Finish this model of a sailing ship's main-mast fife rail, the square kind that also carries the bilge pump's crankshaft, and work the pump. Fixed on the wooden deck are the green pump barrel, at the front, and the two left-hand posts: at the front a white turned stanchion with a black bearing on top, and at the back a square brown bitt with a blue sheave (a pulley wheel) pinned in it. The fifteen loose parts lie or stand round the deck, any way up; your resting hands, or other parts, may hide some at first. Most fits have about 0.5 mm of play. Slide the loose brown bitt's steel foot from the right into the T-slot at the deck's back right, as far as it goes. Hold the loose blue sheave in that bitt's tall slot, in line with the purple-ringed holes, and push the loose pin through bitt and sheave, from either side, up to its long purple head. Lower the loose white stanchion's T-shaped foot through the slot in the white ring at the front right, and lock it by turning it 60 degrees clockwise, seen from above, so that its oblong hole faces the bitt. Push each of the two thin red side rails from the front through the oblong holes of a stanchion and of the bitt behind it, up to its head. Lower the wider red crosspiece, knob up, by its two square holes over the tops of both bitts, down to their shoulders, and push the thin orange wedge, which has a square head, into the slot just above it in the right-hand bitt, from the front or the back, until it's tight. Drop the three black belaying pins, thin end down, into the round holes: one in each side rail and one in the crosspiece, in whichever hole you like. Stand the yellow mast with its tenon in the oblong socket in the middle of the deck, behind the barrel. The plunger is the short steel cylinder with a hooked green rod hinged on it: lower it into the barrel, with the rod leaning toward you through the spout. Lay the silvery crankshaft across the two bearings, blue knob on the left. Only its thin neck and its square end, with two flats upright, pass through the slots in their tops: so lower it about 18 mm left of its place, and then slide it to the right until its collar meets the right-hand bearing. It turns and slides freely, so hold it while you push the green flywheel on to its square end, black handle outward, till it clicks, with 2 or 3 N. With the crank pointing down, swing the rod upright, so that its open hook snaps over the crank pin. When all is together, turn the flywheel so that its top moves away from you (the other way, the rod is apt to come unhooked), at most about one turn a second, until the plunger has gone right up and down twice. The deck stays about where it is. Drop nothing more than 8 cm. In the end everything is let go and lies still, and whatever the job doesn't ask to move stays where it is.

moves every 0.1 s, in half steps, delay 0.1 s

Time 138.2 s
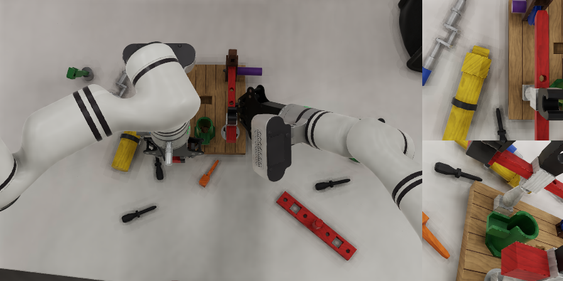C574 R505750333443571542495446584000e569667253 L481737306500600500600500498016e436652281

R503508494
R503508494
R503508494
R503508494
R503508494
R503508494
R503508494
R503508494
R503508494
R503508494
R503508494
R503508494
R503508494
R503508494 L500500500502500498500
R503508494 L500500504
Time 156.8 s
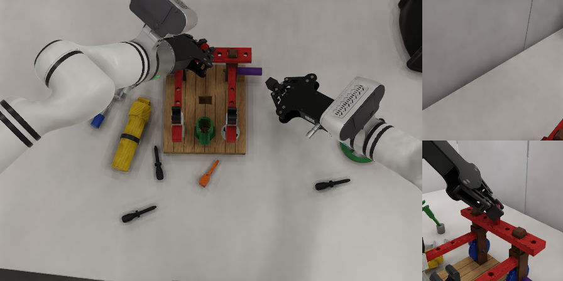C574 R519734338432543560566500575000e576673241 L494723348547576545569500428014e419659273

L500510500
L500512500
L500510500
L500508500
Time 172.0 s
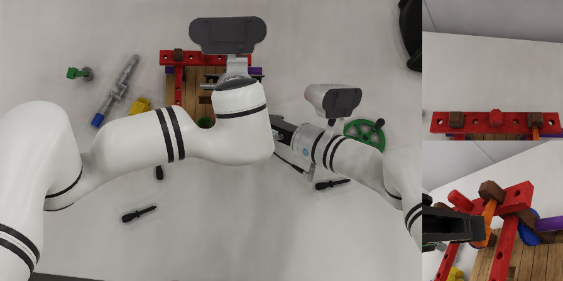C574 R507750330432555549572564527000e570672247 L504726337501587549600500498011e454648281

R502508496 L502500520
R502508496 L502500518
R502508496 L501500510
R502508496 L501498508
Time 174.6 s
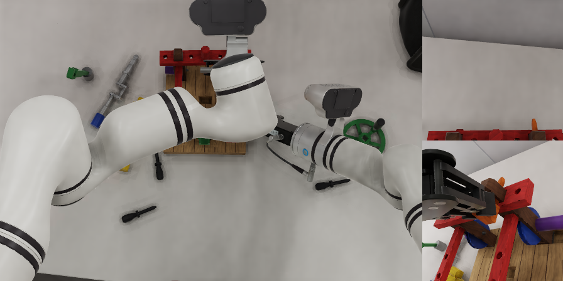C574 R507750330432555549572564527000e570672247 L504727343501588548600500498016e457644281

R502508496
R502508496
R502508496
R502508496
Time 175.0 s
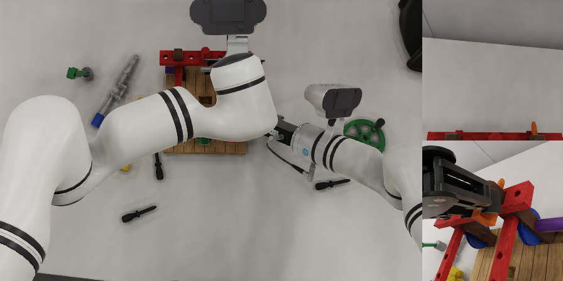C574 R507750330432555549572564527000e570672247 L505727343501588548600500498021e457644282

R502508496
R502508496
R502508496
R502508496
R502508496
R502508496
R502508496
R502508496
R502508496
R502508496
R502508496
R502508496
R505492493 L500486496
R509474493 L499472492
R523470493511498495500 L499456488
R536478494521498490500 L496448484502500500500
R542494483528498481500 L492456481501512490500
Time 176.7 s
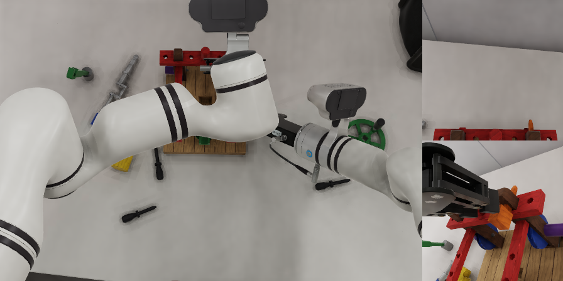C574 R508745328433554551573561531000e577672243 L505720341501588548600500498021e453643283

R548498479538496476500 L484470480500524480500
R553502474541496471500 L459482478499532472500
R553502474541498469500 L455484471498538466500
R545498473541496469500 L437494461500536468500
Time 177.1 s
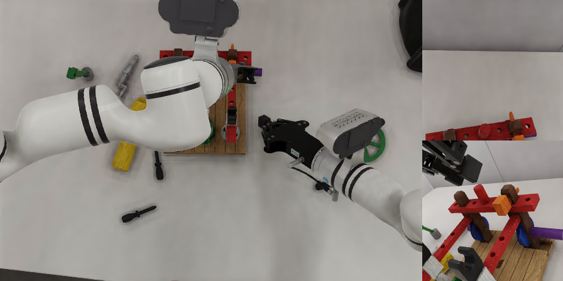C574 R518743324441550563580534549000e581676228 L503713334527585545595483475021e431644283

R545500473537498470500 L430502453505536471500
R532500476526500477500 L425512438507536475500e354526397
R520500482518500484500 L420516432507534475500e371512385
R509498493511500493500 L417528423508530479500
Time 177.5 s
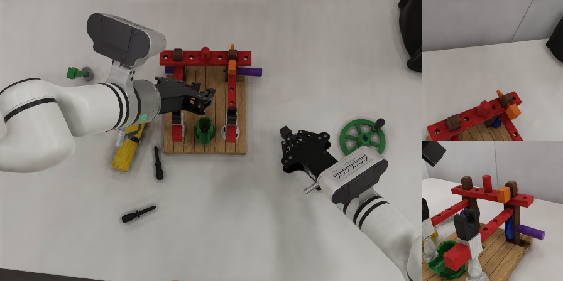C574 R527743320449545574583503555000e577680213 L491712323556575536577469445021e400648268

R498500496 L413530425510524483500
R494498501 L419532424511520489500
Re511496505 L447520458505506493500
Re513496505 L450524451503508492500
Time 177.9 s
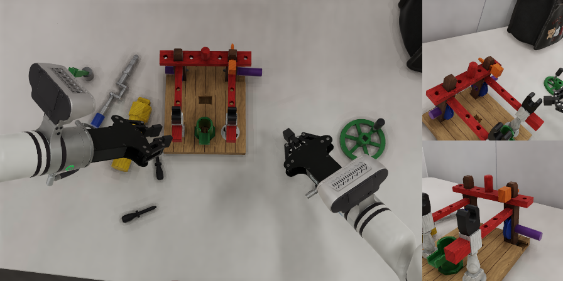C574 R527743319450543575583500555000e574681210 L476718308569566530561469427021e384647247

R504500502 L439528436515520492500
L422548410509518493500
L428552409512518497500
L430556415516516500500
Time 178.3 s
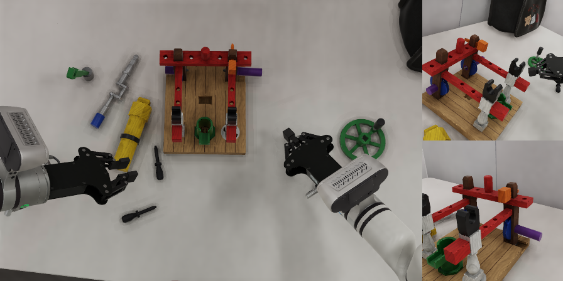C574 R527743319450543575583500555000e575681211 L463725296575561527548478415021e383653228

L437564422519514506500e527530419
L444570430519512512500
L462558448515508512500
L474546465511504511500
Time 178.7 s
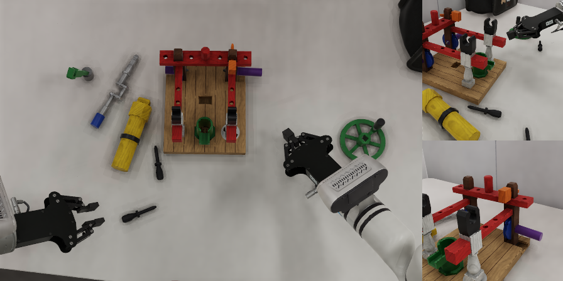C574 R527743319450543575583500555000e576680211 L450738281573562527539495408021e387658214

Re511496505 L488524485507500505500
Re511496505 L495510494
R504500502
hold
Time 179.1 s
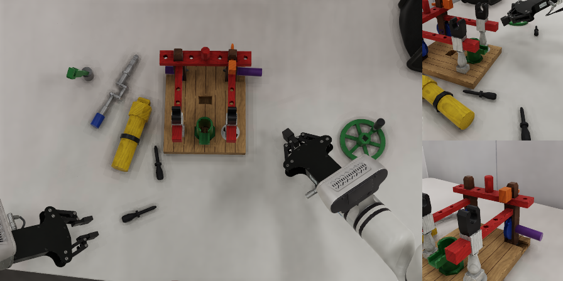C574 R527743319450543575583500555000e577680211 L447742278572563529538500407021e389659210

hold
hold
hold
hold
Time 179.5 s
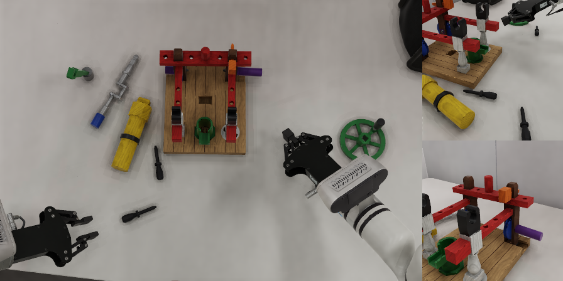C574 R527743319450543575583500555000e577680211 L447742278571564529538500408021e389659210

hold
L521508510
L544518519500502502500
L555520520
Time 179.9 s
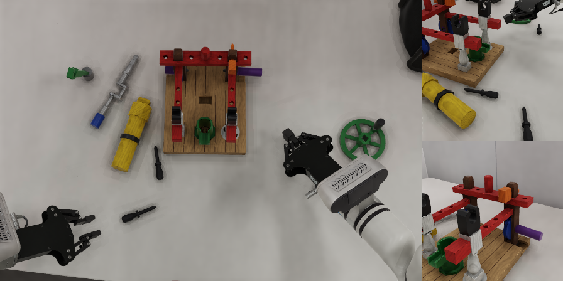C574 R527743319450543575583500555000e577680211 L449744279571564529539499408021e390661211

L542520519
L534518514
L519510510
L515512506
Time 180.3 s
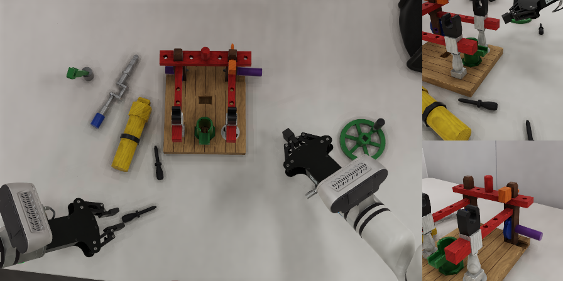C574 R527743319450543575583500555000e577680211 L457747283571564529538500407021e392665214

L511518505
L515516504
L511512505
L510510503
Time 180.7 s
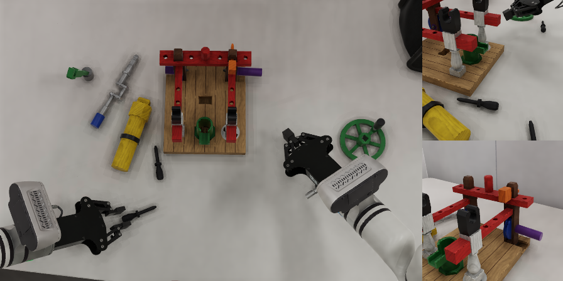C574 R527743319450543575583500555000e577680211 L459750284571564529538500407021e394667216

L508510501
L508510501
L508510503
L506506501
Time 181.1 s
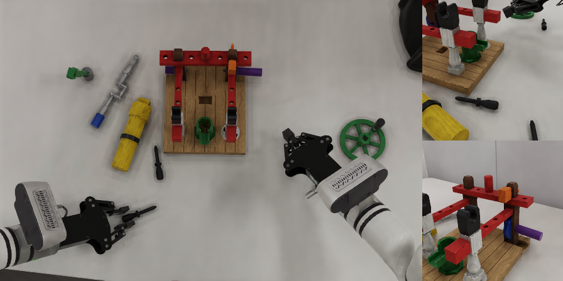C574 R527743319450543575583500555000e577680211 L461753284571564529538500407021e396668217

L504502502
hold
L502500500500502500479
L502500500500502500479
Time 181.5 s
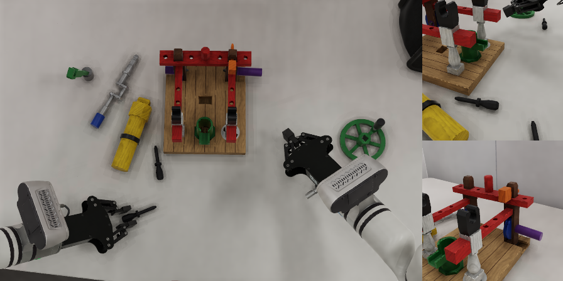C574 R527743319450543575583500555000e577680211 L461753284571564529538500407016e396669217

L502500500500500500490
L502500498500500500490
L502500498500500500490
hold
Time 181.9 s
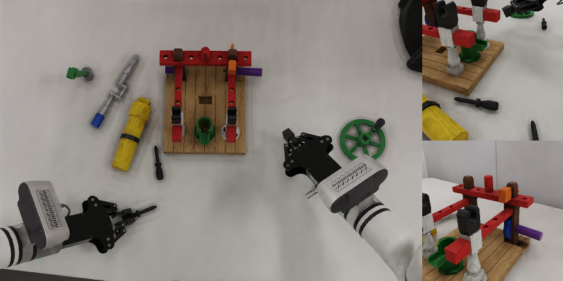C574 R527743319450543575583500555000e577680211 L461753284571564529537500407011e396668217

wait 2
L500488500
L500478500
L498464504506508503490
L499452506513514507490
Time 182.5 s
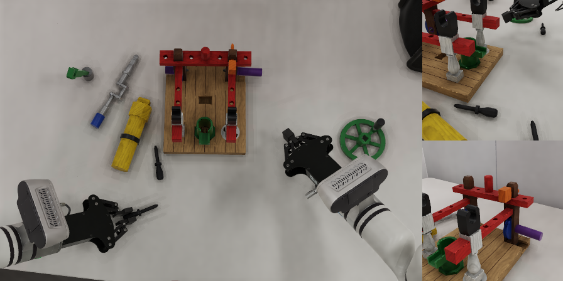C574 R527743319450543575583500555000e577680211 L462750284572564529537501407011e394667217

L506442513526526513490
L510442519536536520490
L517440526541542522490
L519440530543542521490
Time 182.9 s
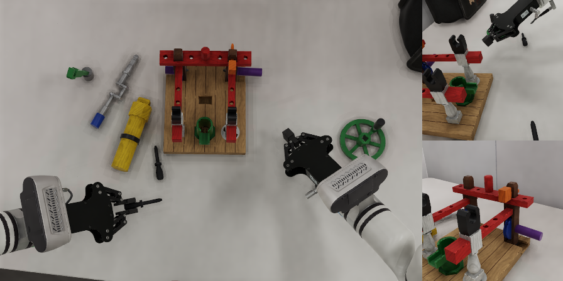C574 R527743319450543575583500555000e577680211 L465737287571565527515523404011e389662219

L522444534545544521490e488488538
L524450538545546521490e495492545
L530454539543546521491
L533456541542546519491
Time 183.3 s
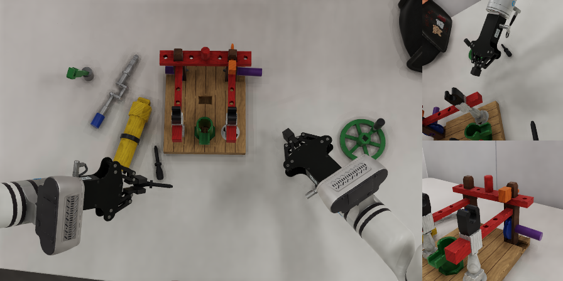C574 R527743319450543575583500555000e577680211 L470726294569568525480552417011e387659228

L533460543542546519491
L533462543542546519491
L535466542542546517491
L535470542538544516491
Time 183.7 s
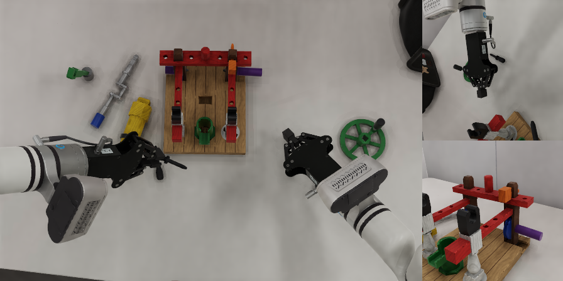C574 R527743319450543575583500555000e577680211 L477718303568569523448568448011e387656241

L535474542536542516491
L537472542538542516491e529496559
L535476540538542516491e532496555
L536478538536542514491
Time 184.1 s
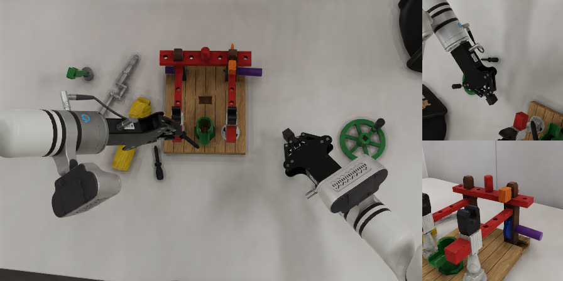C574 R527743319450543575583500555000e577680211 L484713311567571522429570488011e392654254

L534480538534542514491
L536480534532540513491
L538484536536544514491
L538486538538548516491
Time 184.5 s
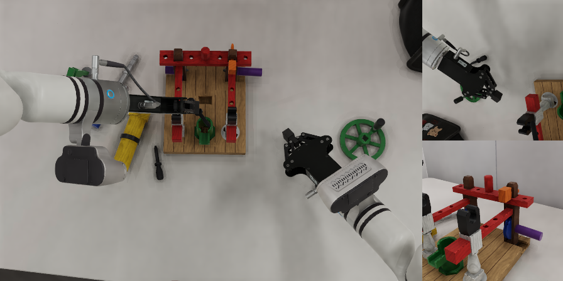C574 R527743319450543575583500555000e577680211 L490710319565573520425559528011e398652265

L538490538538548514491
L538496536538548514490e550498537
L534508531536548514491
L535514528536548512491
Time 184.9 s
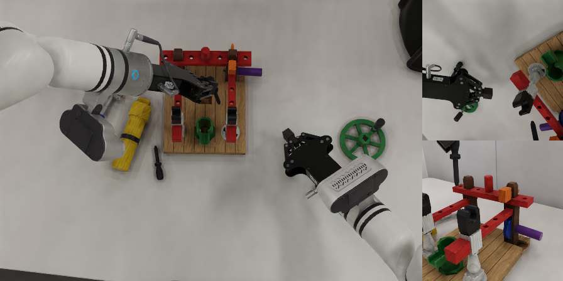C574 R527743319450543575583500555000e577680211 L497709327564575519437537568011e408650273

L531524527536548512491
L531528523536548512491
L526528517529542511491
L522526514525534507491
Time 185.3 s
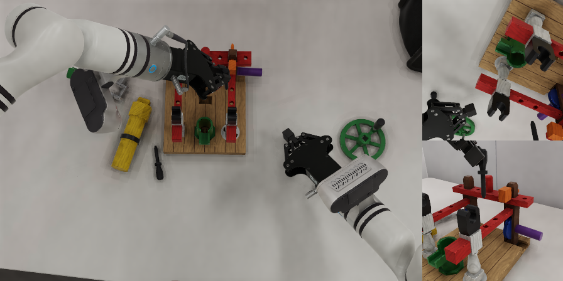C574 R527743319450543575583500555000e577680211 L502715333562577516464509593011e417650278

L513532507514518502490
L508538501504506502491
L504524500
L504504500
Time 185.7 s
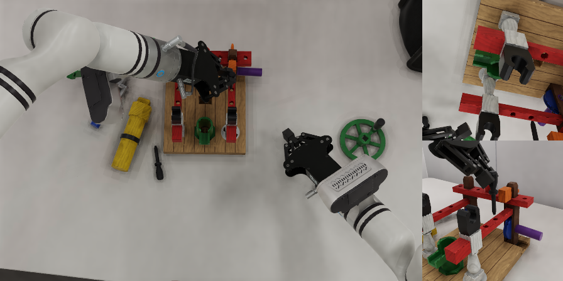C574 R527743319450543575583500555000e577680211 L504722334562577516476500597011e422652279

L504496502
hold
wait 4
L500504500
L500508500
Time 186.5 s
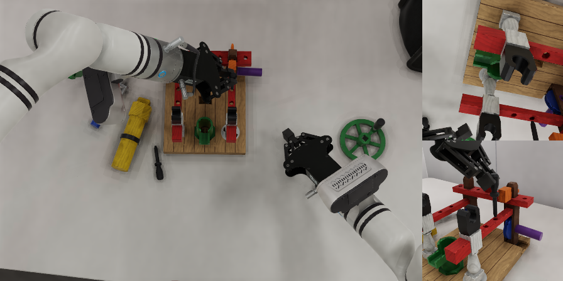C574 R527743319450543575583500555000e577680211 L504722334562577516476499597011e422652279

L500510500
L498510500
L498512500
L500514500
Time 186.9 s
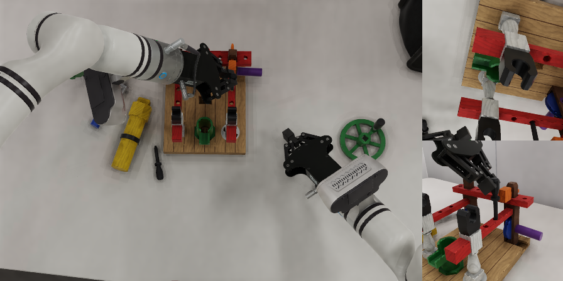C574 R527743319450543575583500555000e577680211 L504724335562577516476499597011e423653278

L500510498
hold
hold
hold
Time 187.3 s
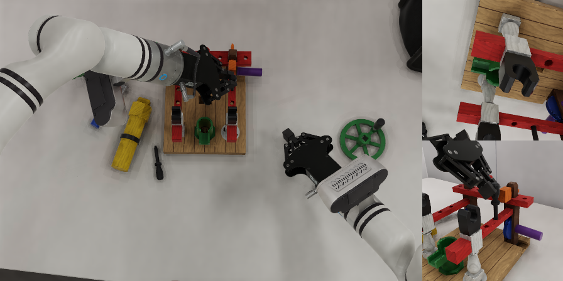C574 R527743319450543575583500555000e577680211 L504725335562577516476499597011e424654278

hold
L500510500
L500516500
L500514500
L500512500
L500512500
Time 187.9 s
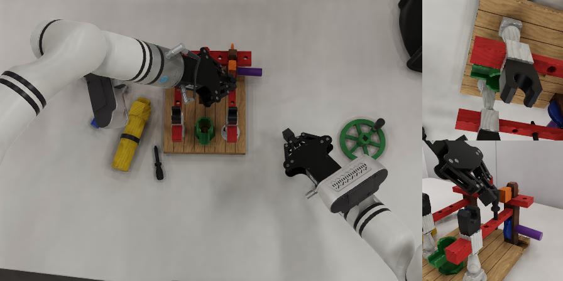C574 R527743319450543575583500555000e577680211 L504728334562577516476499597011e425654278

L500514500
L500508500
L500506500
L500508500
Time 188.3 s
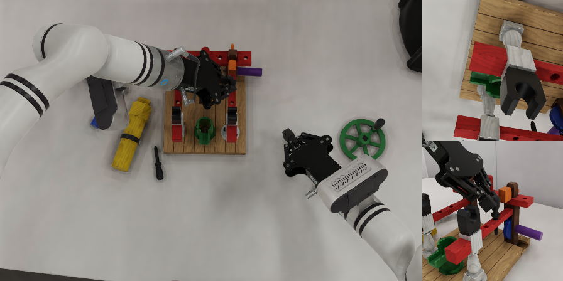C574 R527743319450543575583500555000e577680211 L504730334562577516476499597011e426655278

L500506500
hold
hold
hold
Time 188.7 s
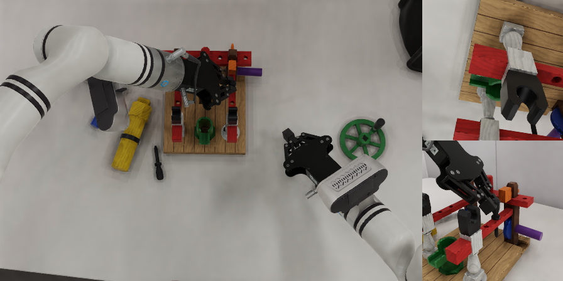C574 R527743319450543575583500555000e577680211 L504730334562577516476499597011e426656277

hold
hold
L500498500500500500514
L500500500500500500510
L500500500500500500507
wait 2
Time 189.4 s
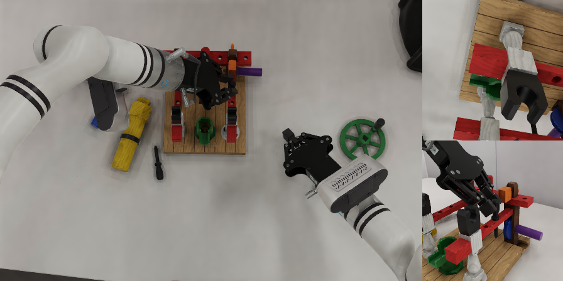C574 R527743319450543575583500555000e577680211 L504730334562577516476500597020e425655277

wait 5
L494484499
L488470497
L473456495500498502500
L465448492498494502500
L464450488489478509500
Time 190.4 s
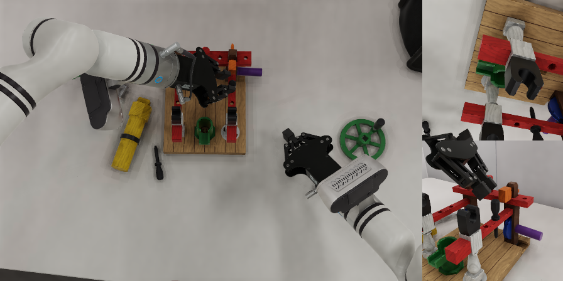C574 R527743319450543575583500555000e577680211 L502723333562577516474501597020e420653277

L464460482482462516500
L465468474482456518500
L459476470482452518500
L459490470486456518500e490492499
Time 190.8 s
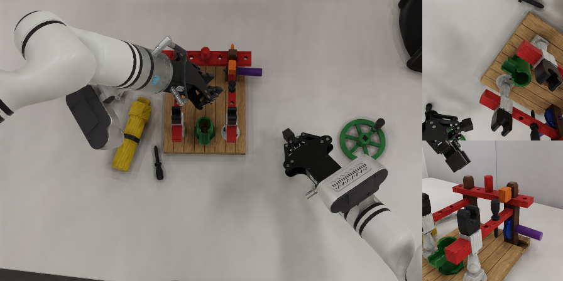C574 R527743319450543575583500555000e577680211 L496715328549585521446511583020e413646278

L461500472492460515500e498506496
L460512462489456513500
L455518457489452513500
L457522458491452513500
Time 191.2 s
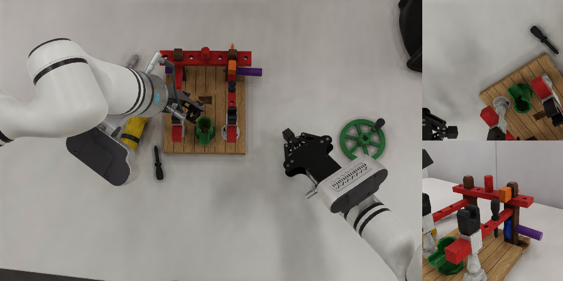C574 R527743319450543575583500555000e577680211 L488715321532591527419512558020e412646278

L457524458493452513500
L466522466495460511500
L475522471497468508500
L479524476499472506500
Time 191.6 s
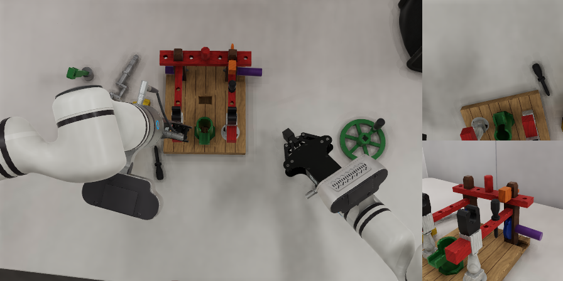C574 R527743319450543575583500555000e577680211 L480719313516594530404507527020e415650277

L481526478501474506500e521534488
L477538474501464508500e530546483
L476550468501454508500
L483548474501462506500
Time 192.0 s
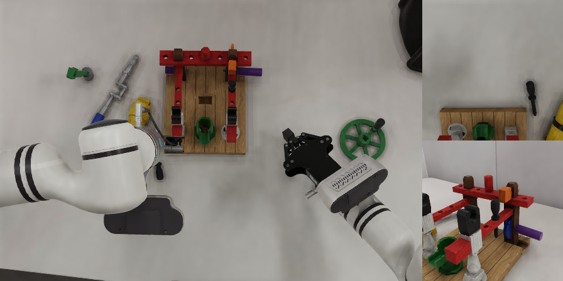C574 R527743319450543575583500555000e577680211 L475726309503594533400503501020e420656275

L490540481502472504500
L495522490502486504500
L499508494
hold
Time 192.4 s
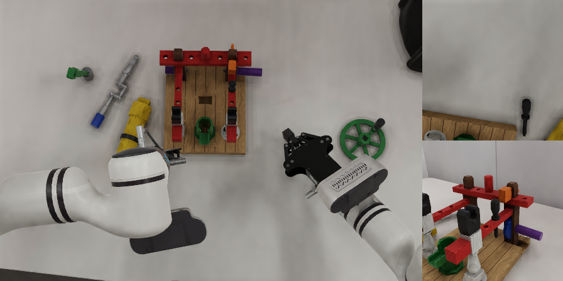C574 R527743319450543575583500555000e577680211 L473732305494594534401500484020e425662272

hold
hold
L501528492
L502554484
L504564479498498498500
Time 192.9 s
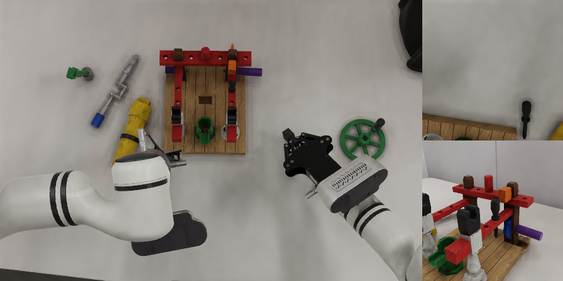C574 R527743319450543575583500555000e577680211 L473736305494594535401499484020e425663271

L504556483
L504546485
L505528491
L504522500
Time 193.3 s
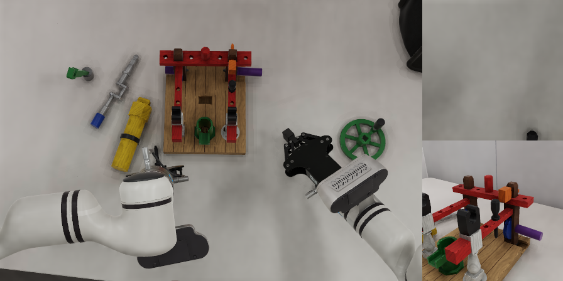C574 R527743319450543575583500555000e577680211 L473746302494594534401500483020e425667267

L500524502
L500522502e499494508
L500518502e501490512
L501512506
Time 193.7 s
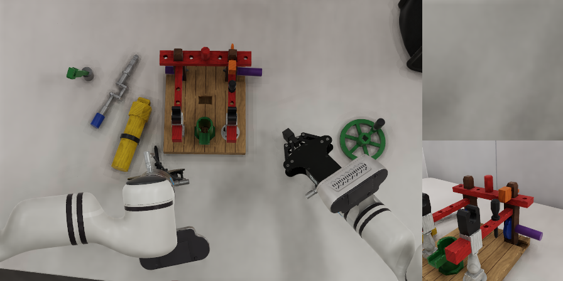C574 R527743319450543575583500555000e577680211 L473751302494594534401500483020e426668267

L500512504
L500512502
L502512502
L500510500
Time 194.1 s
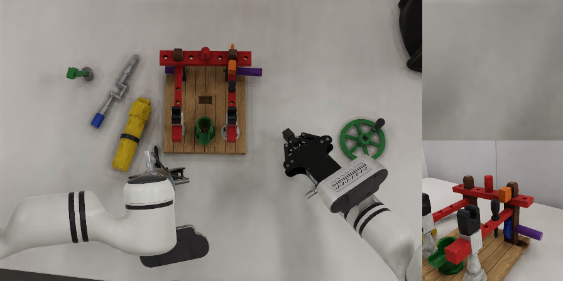C574 R527743319450543575583500555000e577680211 L473753303494594534401500483020e426667267

L502506500e501492508
Le501492510
L500500504500500500480
L500502502500500500480
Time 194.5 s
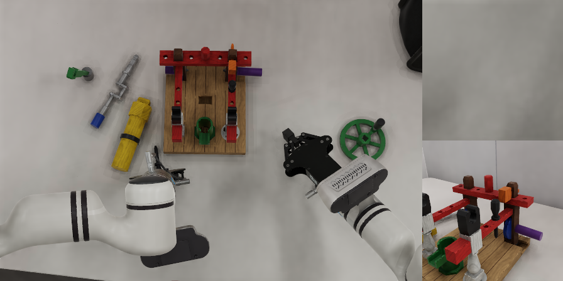C574 R527743319450543575583500555000e577680211 L473754303494594534401500483015e426667268

L500500500500500500490
L500500500500500500490
L500500500500500500490
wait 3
L500490500
L500478500
L500458504501494494490
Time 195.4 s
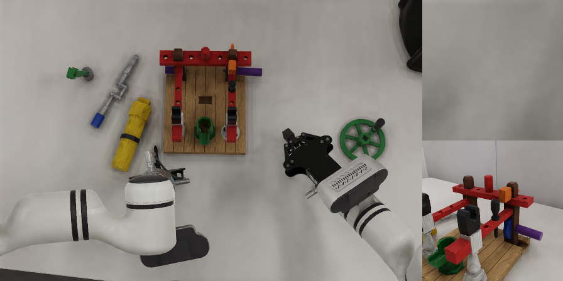C574 R527743319450543575583500555000e577680211 L473753303494594534401500483011e426666268

L499446508505488489490
L496434517508474479490
L496424523511462469490
L494424533512458462490
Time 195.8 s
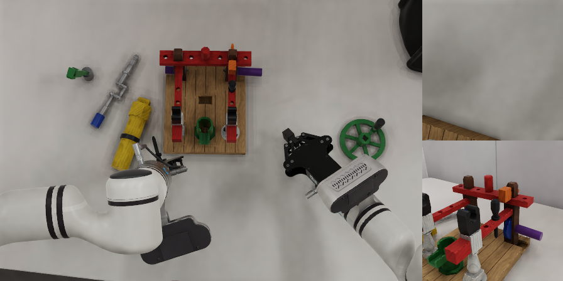C574 R527743319450543575583500555000e577680211 L475740305502593537406514470011e420665268

L492430535510456461490
L492434539507456457490
L498438538507458455490
L497446543505458455490
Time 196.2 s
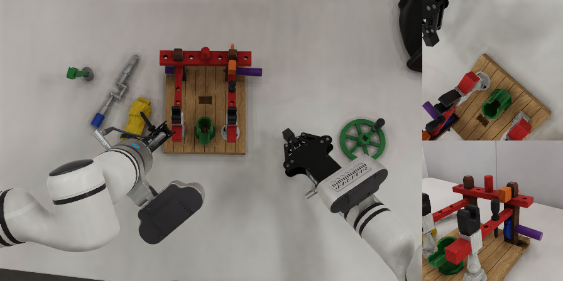C574 R527743319450543575583500555000e577680211 L475725313517587547429543445011e411665262

L501452544501460454490
L501458542499462452490
L502462540497464452490
L502466540495466452490
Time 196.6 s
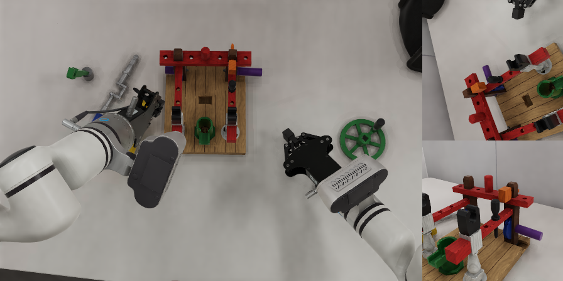C574 R527743319450543575583500555000e577680211 L475714322531578555467563430011e406668254

L503468542495468452490
L503470542493470451490
L505470542490470449490
L505476542488470445490e525526469
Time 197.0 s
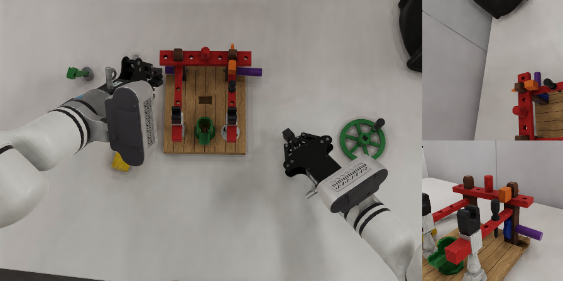C574 R527743319450543575583500555000e577680211 L476707332543567560507564423011e406672246

L507482542486472443490e529528471
L506494540482474444490
L506498540484476443490
L504508534482478444490
